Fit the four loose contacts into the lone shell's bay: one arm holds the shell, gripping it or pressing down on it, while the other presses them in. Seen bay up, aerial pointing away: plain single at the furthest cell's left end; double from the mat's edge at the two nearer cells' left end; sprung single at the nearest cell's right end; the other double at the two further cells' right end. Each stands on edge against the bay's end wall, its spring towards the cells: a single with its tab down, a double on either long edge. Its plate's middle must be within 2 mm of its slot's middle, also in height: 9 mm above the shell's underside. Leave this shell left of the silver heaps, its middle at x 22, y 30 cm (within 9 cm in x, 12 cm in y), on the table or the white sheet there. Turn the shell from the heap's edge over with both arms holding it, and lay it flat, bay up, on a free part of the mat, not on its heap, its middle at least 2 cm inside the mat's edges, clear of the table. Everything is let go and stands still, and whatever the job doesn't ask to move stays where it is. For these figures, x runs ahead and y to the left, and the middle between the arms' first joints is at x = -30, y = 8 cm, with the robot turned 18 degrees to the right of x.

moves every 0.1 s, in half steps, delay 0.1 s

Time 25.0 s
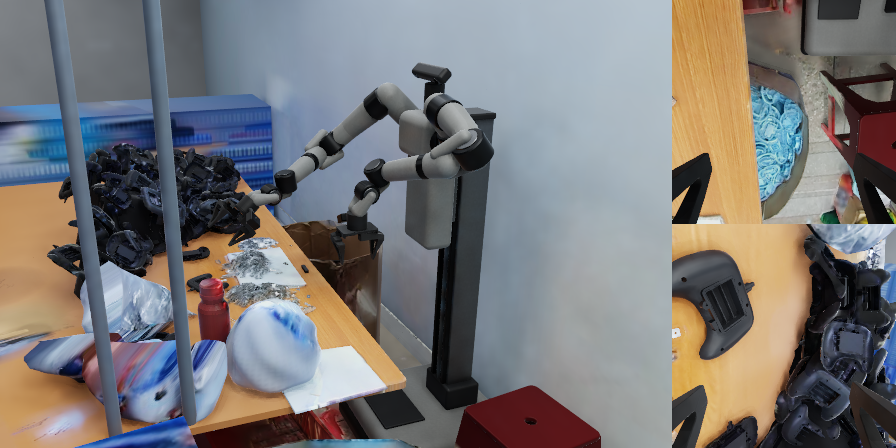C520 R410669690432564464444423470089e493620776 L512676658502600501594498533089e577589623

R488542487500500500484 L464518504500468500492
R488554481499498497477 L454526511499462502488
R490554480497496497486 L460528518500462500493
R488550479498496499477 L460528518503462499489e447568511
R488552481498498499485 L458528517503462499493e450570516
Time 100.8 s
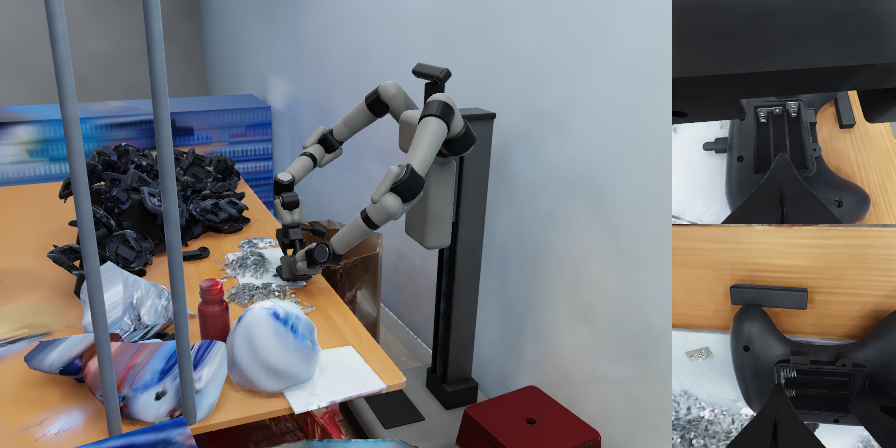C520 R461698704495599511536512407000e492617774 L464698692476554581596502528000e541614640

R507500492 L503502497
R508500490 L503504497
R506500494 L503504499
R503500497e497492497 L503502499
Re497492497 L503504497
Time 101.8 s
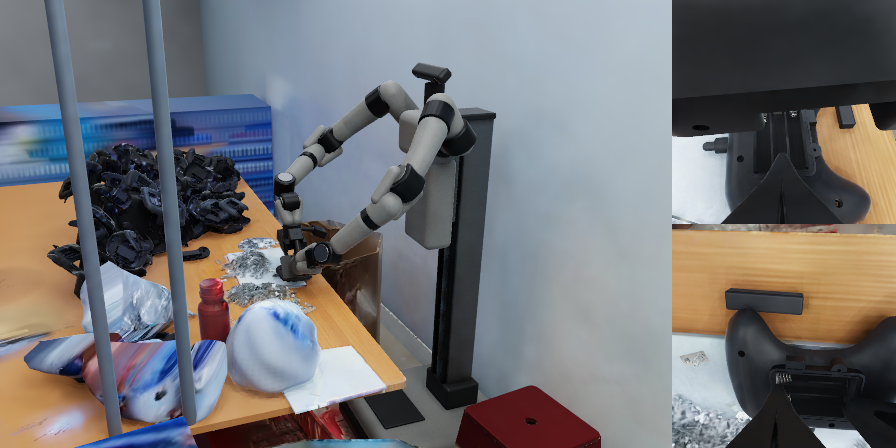C520 R462698703495599509537510408000e492616774 L464699692476554581596502528000e541614640

L503504497
L503502499
R501504498 L503502499
R501508496 L503504497
R503508497 L503504499
R503504497 L503502499
R503504499 L503504497
R504504499 L503502497
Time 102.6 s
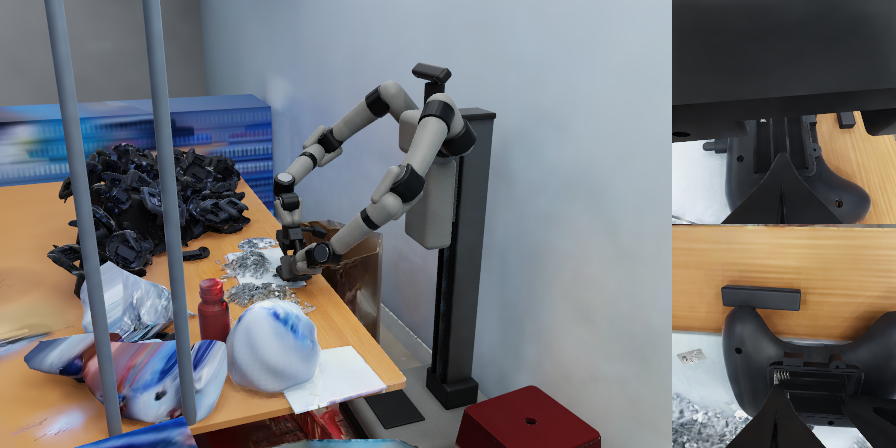C520 R462698703495599509537510407000e492616774 L464699692476554581596502528000e541614640

R504504499 L503502499
R503504499
R504504499 L503504499
R504502499 L503504499
L503504497
L503504497
L503504497
R502502501 L503502497
R502504501 L503502497
R502508501 L503502499
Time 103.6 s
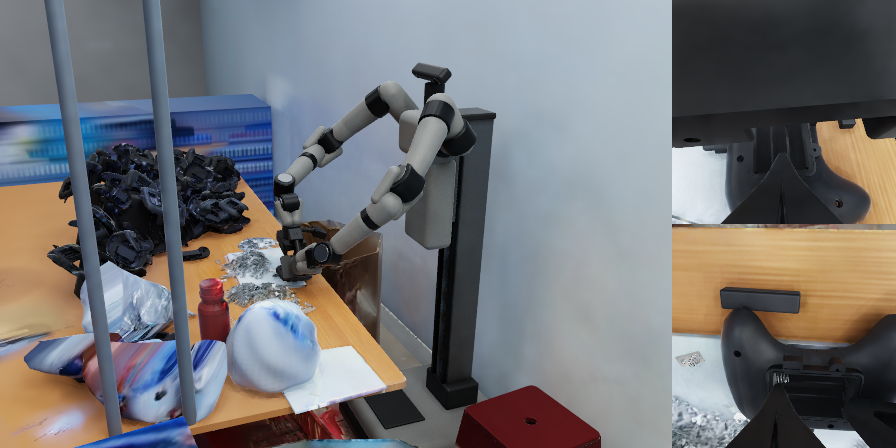C520 R462699703496599509537510407000e492616774 L464699692476554581596502528000e541614640

R500510500 L503502499
R501512498 L503502499
R501512498
R502508501 L503504499
L503502499
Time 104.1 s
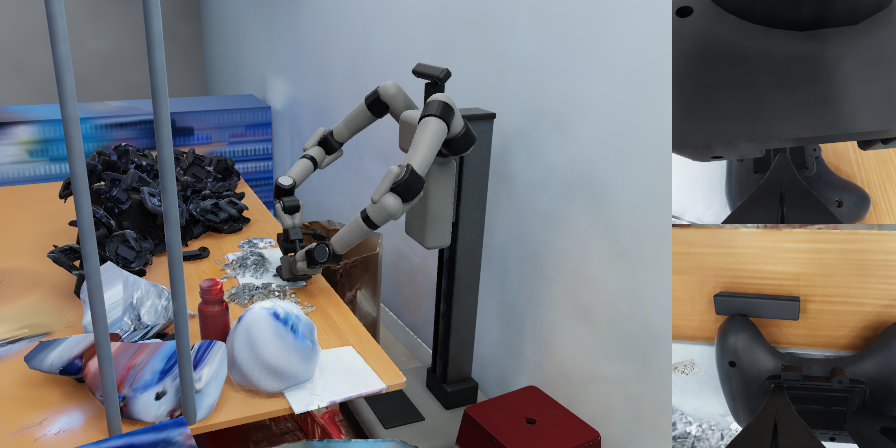C520 R462701703495599509537510407000e492617773 L464699692476554581596502528000e541614640

L503502497
L503504497
L503502499
hold
L503504499
L503502499
R501486498 L503502497
R501474498 L503504497
R499464502500504500500 L503484499
R492462510501508503500 L503466499
R489472536501522503500 L501456490497504508514
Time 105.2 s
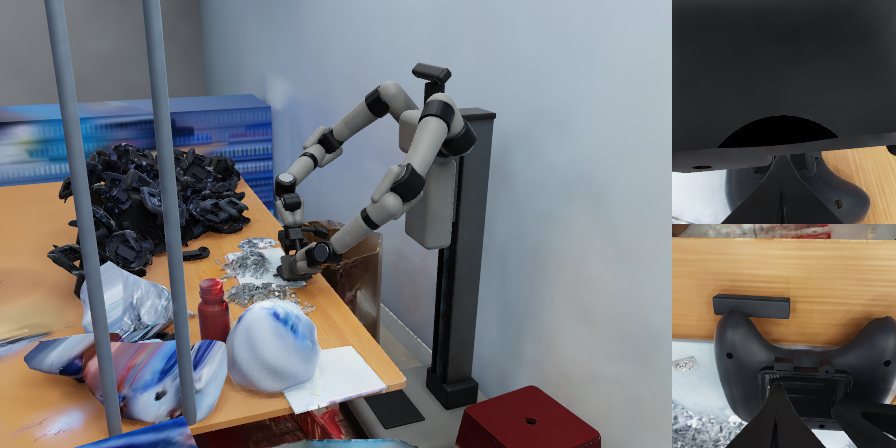C520 R463697702496600508536509407000e492616775 L465698693477555581596500527000e541613640

R492480559499534502500 L492448482496506518505
R490484575502538501500 L487454483492512529500
R490486577502540501500 L492468493490520535500
R493486572500540500500 L494476498490520535507
R498488571498538499500 L491476495490518535507
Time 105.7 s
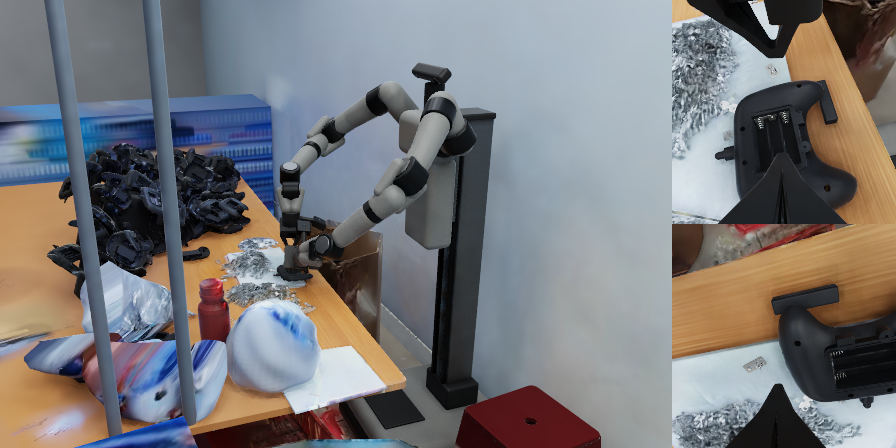C520 R461692715497600507506507400000e495610789 L467692691477556580597518515000e543608638

R498490571498540499500 L489470500491522537507
R499490570500540500500e525460549 L489470500491522537505
R497494567498538499514e524462545 L487470502491520537505
R494490566497538501506 L487468502494520536500
R489492566499540504506 L489466502494522536500
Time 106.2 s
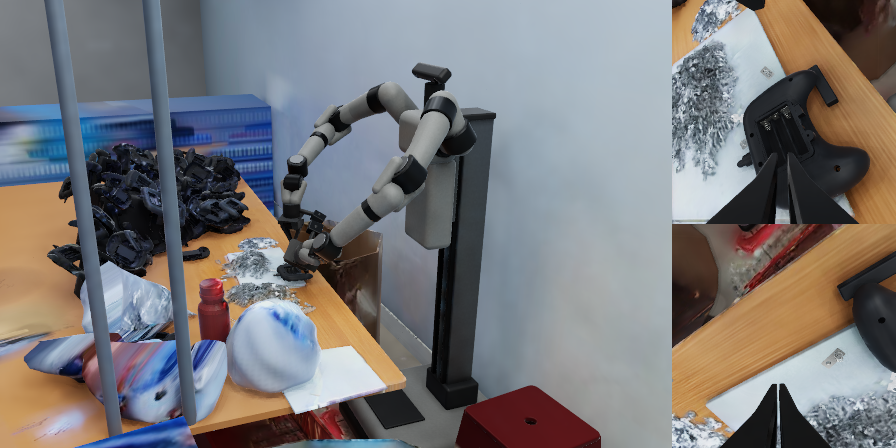C520 R461691731500600505472505404004e501603801 L468690690476557578589546494007e541607639

R495498566497540501500 L487466502491522537500
R502508566498540499505 L484464503491520537500e499492496
R501512568498540499505 L486464504494520536500e502494494
R501510564498538499508 L494466504496522535506
R501510564498538499506 L502476501492522533506
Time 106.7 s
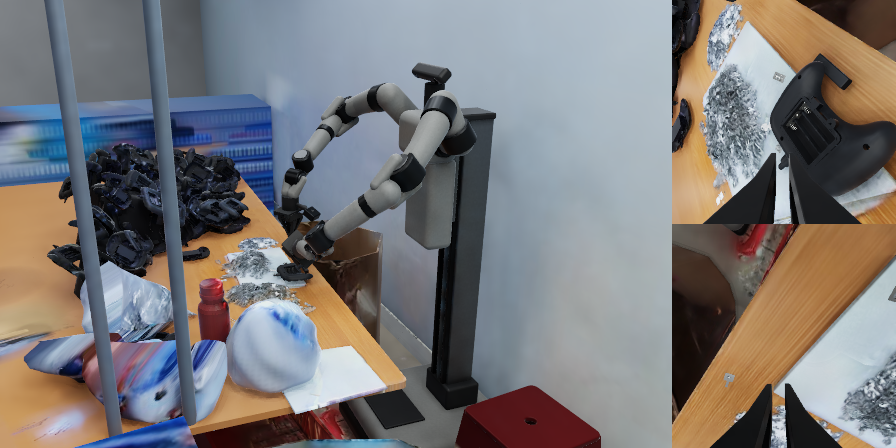C520 R459691747499600502441501419009e507597810 L466686690473558577568568472009e541606639

R501510564496540499508 L495470502494520534506
R502510560496538499506 L493468502495520532500
R502506541500524500500 L491472497496512522500
R501510526500516500500 L492474499496510522500
R502516518498516499500 L492472499495514526500e514502486
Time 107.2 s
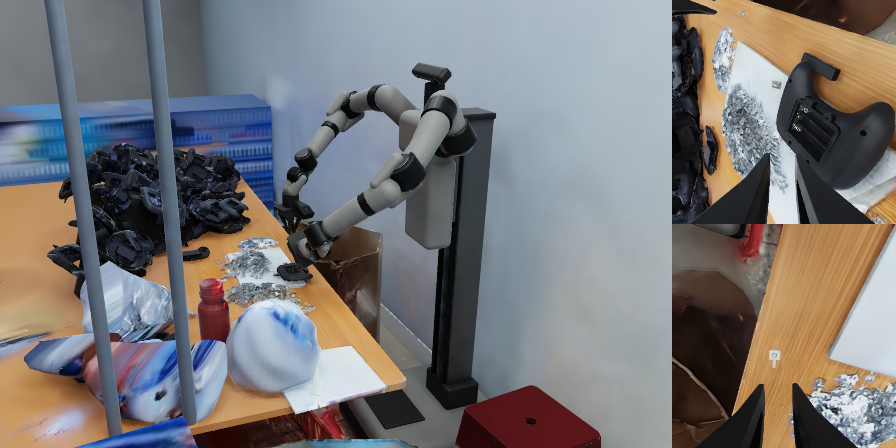C520 R459694760498600501421499439017e512593814 L468685690473557578545579458015e541606638

R503518522499514497500 L492472499496514522500e517508483
R500516517501508498500 L495478496497510516500
R499516510 L508490501499508510500
R499516502 L501484503500506511500
R498512499 L497484501501506509500e515514488
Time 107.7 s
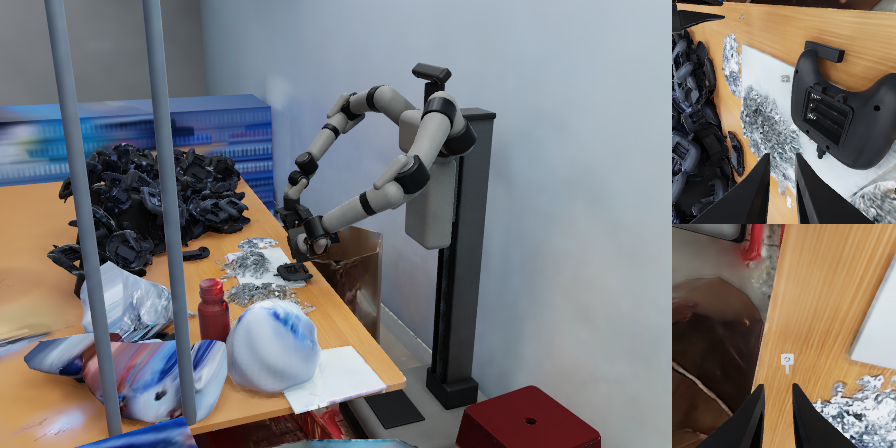C520 R460698763500600500417500445017e512595814 L466682690471557577528582450015e543607636

R498510499 L498484499499506508500e518520485
R496508499 L504490499500504506500
R496510499 L509494499501506504500
R497510497 L502488501500506506500
R496504499 L496482501500504506500e512512491
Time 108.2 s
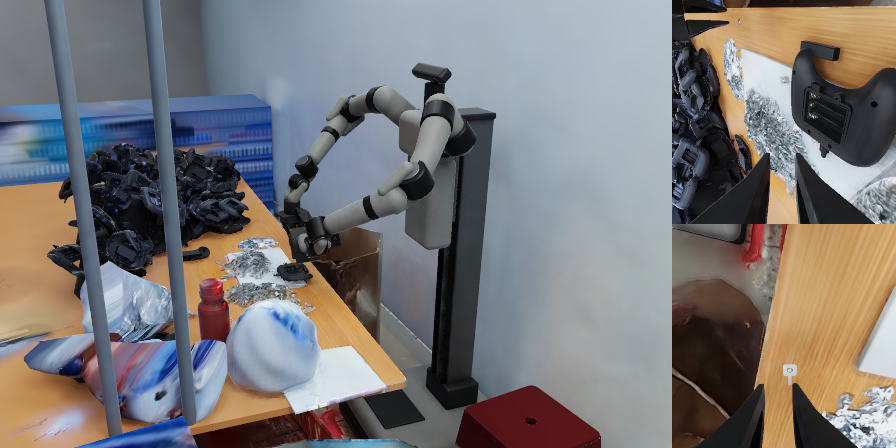C520 R460701763500600500417500445017e512597814 L467682690471557577521582447015e546610634

R496500499 L495480502e512512491
R494498498 L503490499
R494498498 L507496498
R494498498 L503492499
R494496498 L500492500
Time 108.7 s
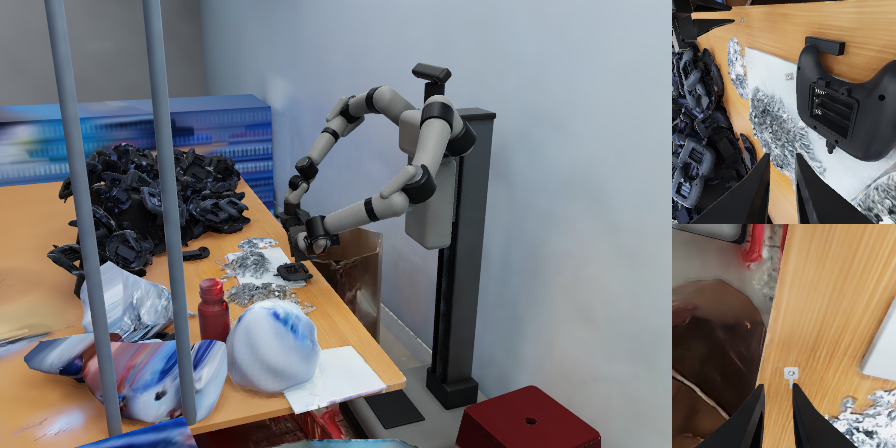C520 R460702763500600500416500445017e511597814 L466681690470556577519583447015e547612634

R496498499 L498492499
L499494502
L498494499
L498496499
L498498499
L498496499
L498496499
hold
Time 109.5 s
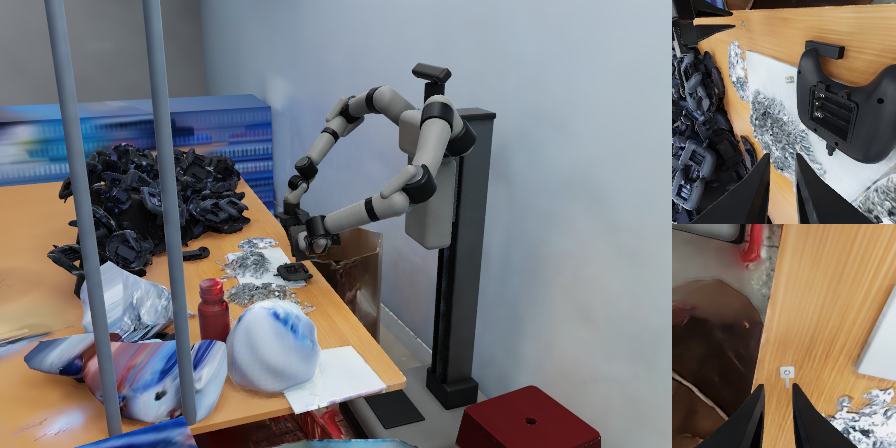C520 R460702763500600500416500445017e511597814 L467680690471556578519583447015e547612634

hold
hold
R496504501
R491508501500498500500
R492510499500496500500
R499510497
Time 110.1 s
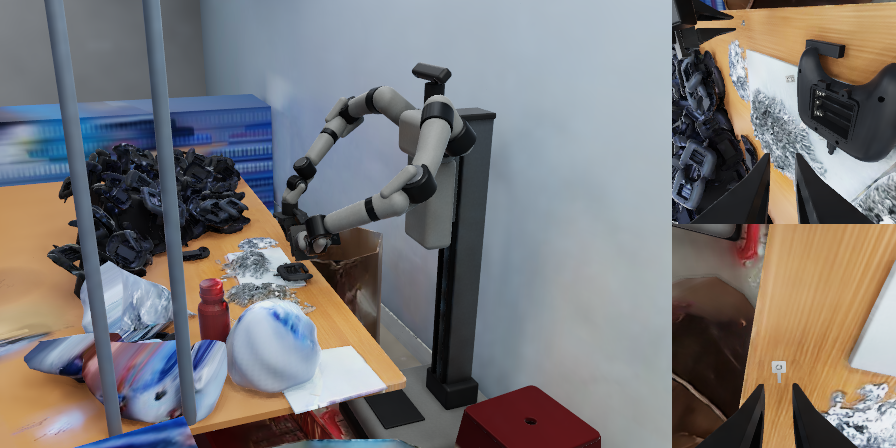C520 R457702763499600500417499445017e511598813 L467680690471556578519583447015e547612633

R505512498
R504512499
R504514499
R504510499
R504506499
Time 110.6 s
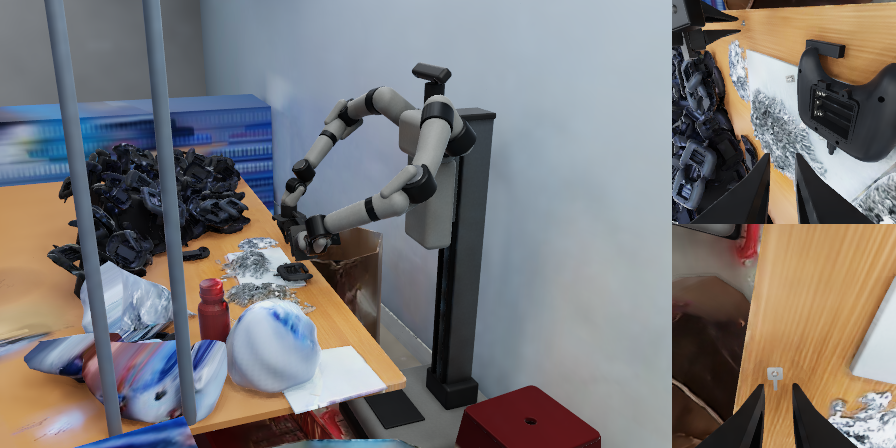C520 R457704763499600500417499444017e510600813 L467680690471556578519583447015e547612633

R504504499
R504504499
R504502499
R503502499
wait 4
R502504501
R502506501498498499500
R503508499
R500508500
R498506499
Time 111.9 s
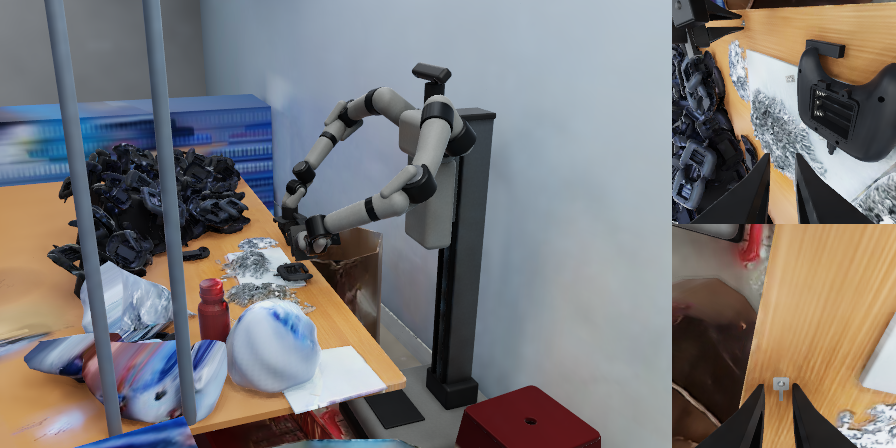C520 R458706763500600500418500443017e510601813 L467680690471556578519583447015e547612633

hold
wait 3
R498500499
R498500499501500503489
R498500499499500502489
R498500499500500500495
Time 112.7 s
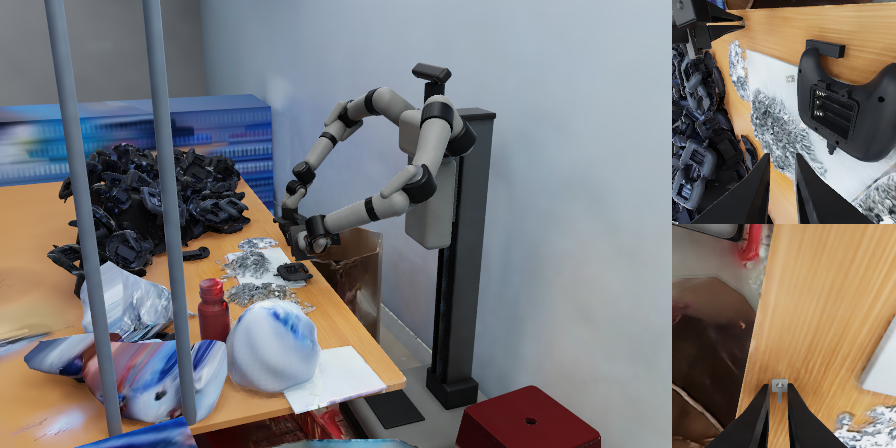C520 R458706763500600500418500443009e510601813 L467680690471556578519583447015e547612633

hold
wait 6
R500474500 L493496514
R500448500 L485492529
R493438489491504497500 L483488541
R486448485483506494500 L483486549
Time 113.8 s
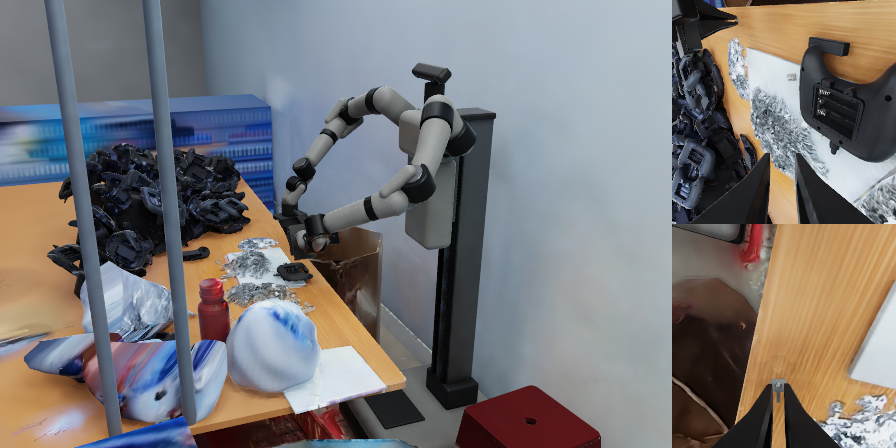C520 R458701761501600498418500443007e511598813 L465680692470556577519583447015e546612634

R487466476474508489500 L484488545e490516509
R489474471471508485500 L486490544e492516510
R487476470471510485500 L486490546
R495482466470508483500 L488494547
R494484462468508482500 L488492547
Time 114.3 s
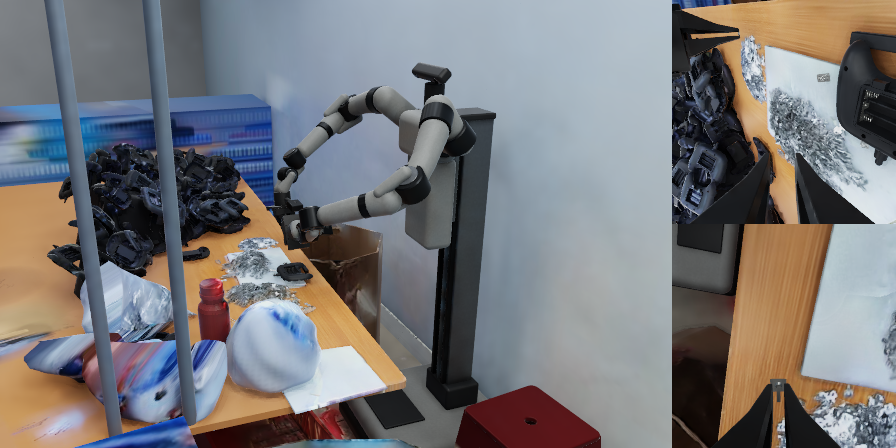C520 R455692754511596474414497449007e511596814 L460676701470556577518583447015e544613636

R493482459468508482500 L486492544
R496482458468508482500 L488492545
R494480457469508485500 L488492547
R493482459469508485500 L486492544
R493480459467508484500 L486492544
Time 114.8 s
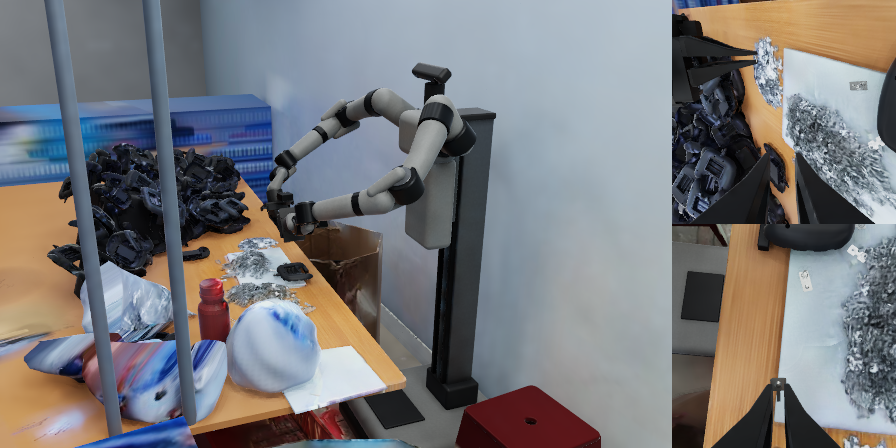C520 R453687744522583448410496457007e509602812 L457673711470556578518583448015e540615640

R493480461468508482500 L487494542
R495482460468508482500 L486498540
R493482461469508485500 L486506540
R496484464473506486500 L488512538
R497488473481504489500 L493512531
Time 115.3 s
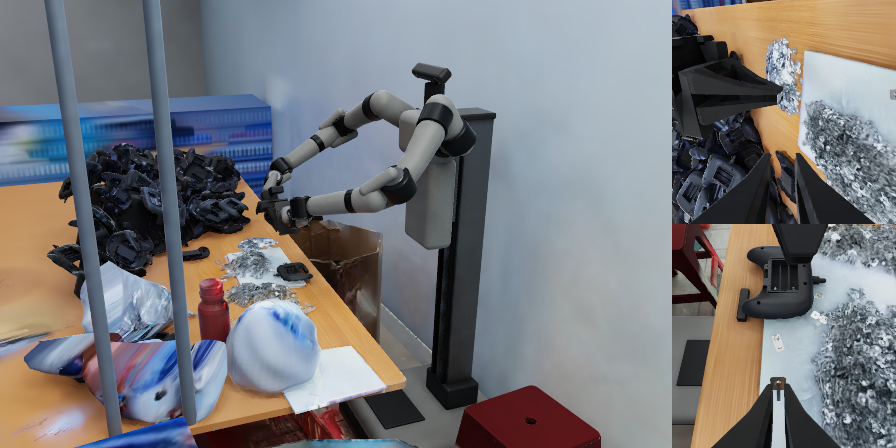C520 R450682734528562426407499464007e507609810 L453671720470555578518583448015e536616644

R499494485489502494500 L496516524
R499498496 L496520518
L498520516
L498516516
L499516515
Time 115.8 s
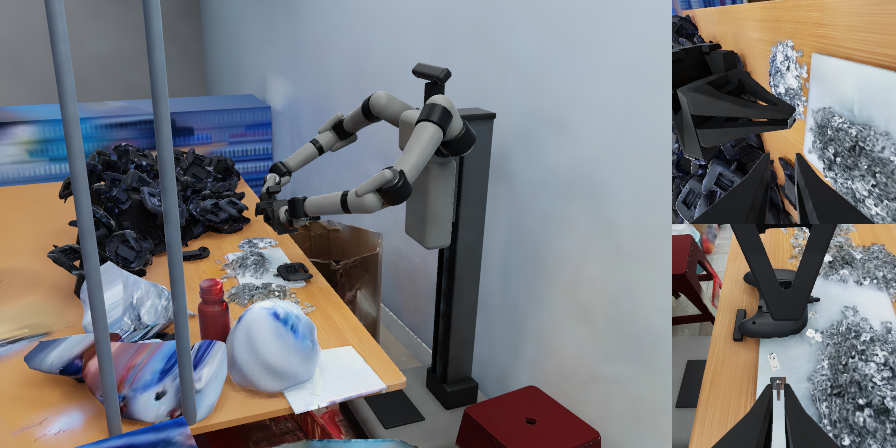C520 R450681732529556422406500465007e506612809 L451673724470555578518583448015e534618647

L500516513
L498514512
L498514512
L500512511
L500508506
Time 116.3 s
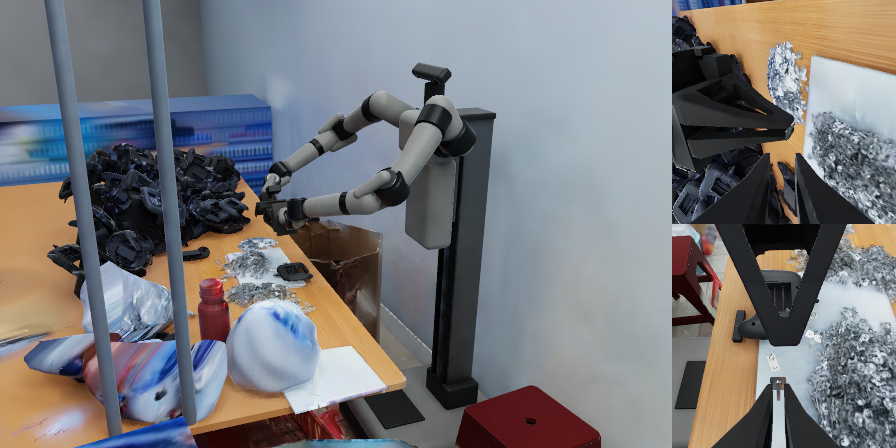C520 R450681732529555422406500465007e506612809 L451675726471555578518583448015e532619649

L501506504
L501506503
L501506504
L501506503
L501506503
L501504503
hold
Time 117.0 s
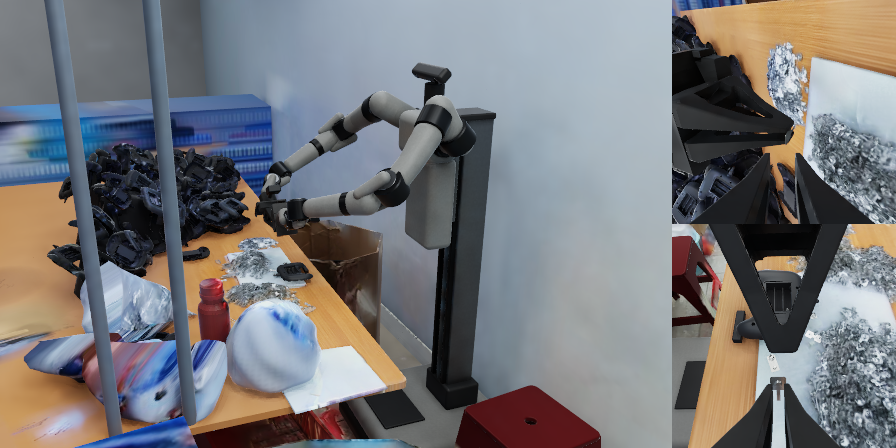C520 R450681732529555422406500466007e506612809 L451676727471555578518583448015e532619649

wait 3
L499506502
L500510506
L500510511
L502506511
L502504507
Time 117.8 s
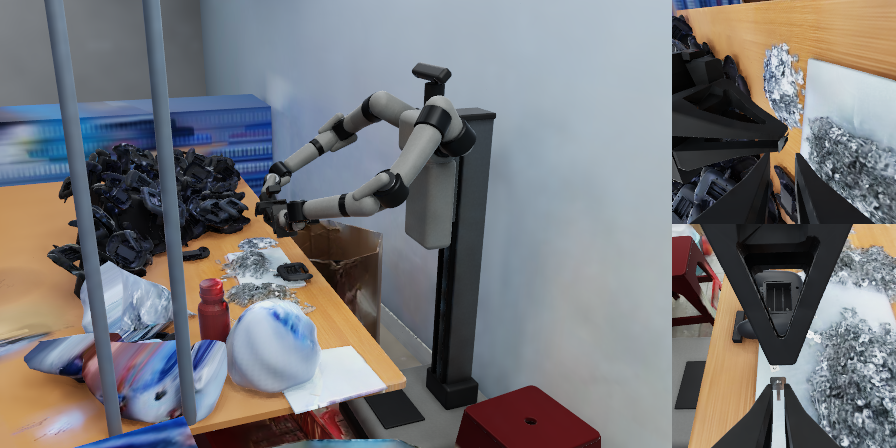C520 R450681732529555422406500465007e506612809 L451678728471556578519583447015e532620650

L500504506
L499504510
L499502510
L499502510
L499504508
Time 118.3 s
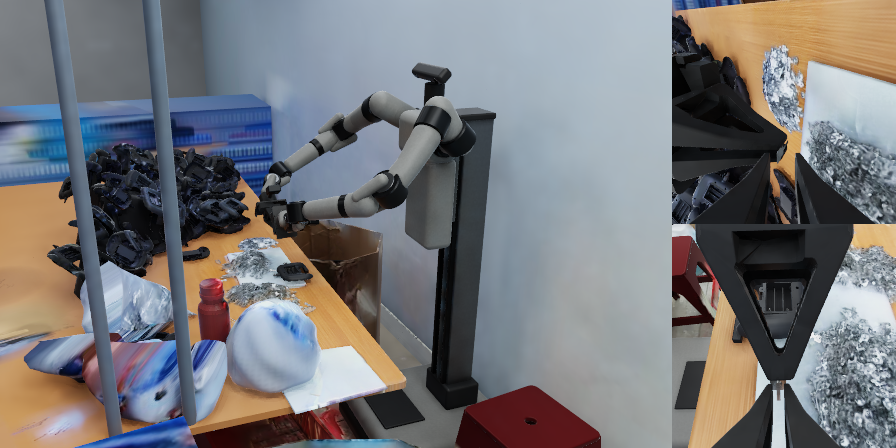C520 R450681732529555422406500466007e506612809 L450679730471556577519583447015e531621651

L497502508
L499498504
L501498504
L501498503
L499496502
L499496502
hold
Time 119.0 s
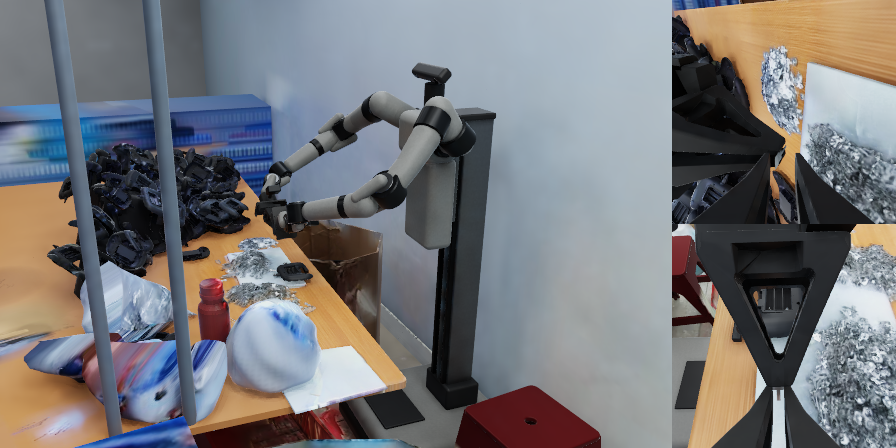C520 R450681732529555422406500466007e506612809 L450680730471556577519583447015e531622652

hold
hold
L502500501500500500495
L502500501500500500495
L498500499500498500494
L499500497500498500495
